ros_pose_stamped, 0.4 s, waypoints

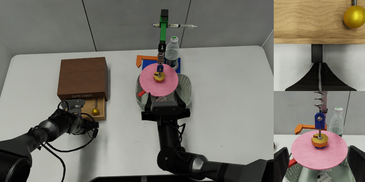R 355 -64 214, 98 3 -20, 3 -100 1, 73. L 321 232 34, 24 0 -97, 4 -100 0, 0. Camera 11 6 880, 48 2 -88, -2 -100 -3
right_pose: {position: {x: 0.3551, y: -0.0644, z: 0.2144}, orientation: {x: -0.775, y: -0.017, z: -0.631, w: 0.006}}
right_gripper: {position: 0.0733}
left_pose: {position: {x: 0.3214, y: 0.2316, z: 0.0342}, orientation: {x: 0.992, y: 0.019, z: 0.123, w: 0.000}}
left_gripper: {position: 0.0000}

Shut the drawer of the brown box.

right_pose: {position: {x: 0.3487, y: -0.0672, z: 0.2298}, orientation: {x: -0.766, y: -0.009, z: -0.643, w: 0.008}}
right_gripper: {position: 0.0735}
left_pose: {position: {x: 0.3730, y: 0.2355, z: 0.0349}, orientation: {x: 0.992, y: 0.017, z: 0.125, w: -0.004}}
